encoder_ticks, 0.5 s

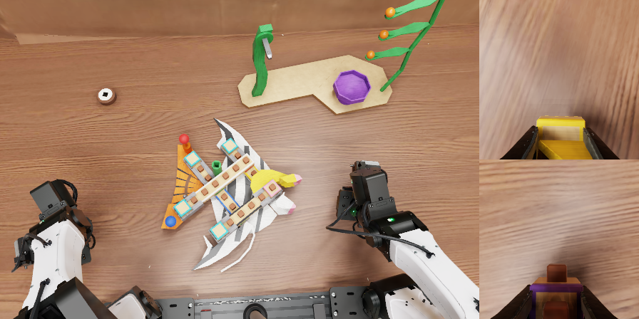R joints 13 64 22 -22 8 18, 241 -232 51, 49 -7 -87, -14 -99 0, 31. L joints 32 77 34 -36 -26 -71, 149 433 58, -11 45 -88, 97 26 2, 31. Camera 44 46 888, 34 -2 -94, -6 -100 0
2198,2775,2296,1796,2142,2257,31,2417,2929,2431,1643,1750,1241,31

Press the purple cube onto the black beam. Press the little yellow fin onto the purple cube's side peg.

2051,2590,2349,1704,1906,1912,0,2553,2712,2514,1498,1958,1607,0
